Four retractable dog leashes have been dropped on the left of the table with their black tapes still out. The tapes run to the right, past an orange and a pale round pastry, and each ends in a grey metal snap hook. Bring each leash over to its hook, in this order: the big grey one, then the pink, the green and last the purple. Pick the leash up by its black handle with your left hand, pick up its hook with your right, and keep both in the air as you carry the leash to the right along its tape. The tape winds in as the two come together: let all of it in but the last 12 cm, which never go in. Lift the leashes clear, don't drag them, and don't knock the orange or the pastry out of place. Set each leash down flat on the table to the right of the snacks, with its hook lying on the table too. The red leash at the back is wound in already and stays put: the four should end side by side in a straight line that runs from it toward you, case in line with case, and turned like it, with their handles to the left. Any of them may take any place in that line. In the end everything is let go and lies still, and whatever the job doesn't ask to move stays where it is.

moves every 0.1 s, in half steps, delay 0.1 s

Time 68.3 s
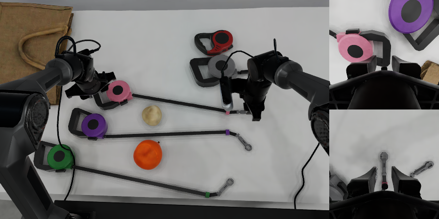C567 R546703336501600498497498400029 L432700352490598517408497460032

R492514496 L490500501
R494516496 L492500502
R496514498 L496500504
R496512498 L498498504
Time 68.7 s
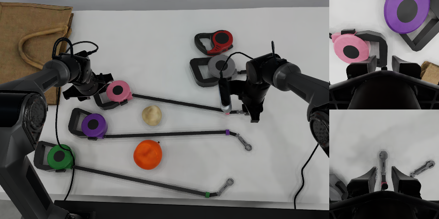C567 R546704336501600499497499400029 L430701352490598517408497460032

R496510498 L500498504
R496512498 L502498504
R498512498 L502498504
R498510498 L502498504
R498510496 L500498502
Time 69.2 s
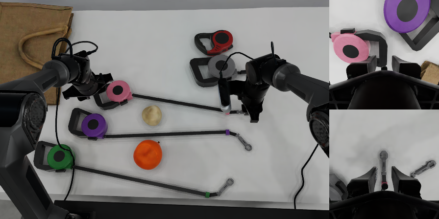C567 R545705336500600499497499400029 L430701352490598518408498461032

R498506496
R500504498
hold
hold
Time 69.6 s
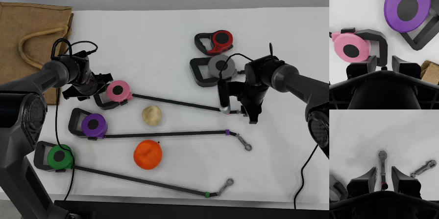C567 R545706335500600499496499400029 L430701352491598519408499461032

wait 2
R500506502 L500512500
R498514504 L502522500
R498520504 L502532500
R498522504 L500540498
R498518504 L498542496
